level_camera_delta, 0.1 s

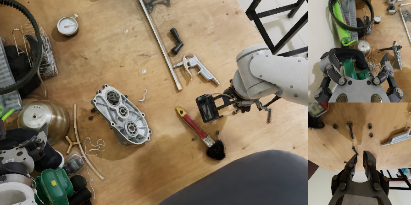R 224 970 263, 0 100 0, -31 0 95, 16. L -308 801 143, -24 57 79, 96 1 29, 121. Camera 1017, 0 97 26, 100 0 0

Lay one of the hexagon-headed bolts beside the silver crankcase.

R485508485499497500499
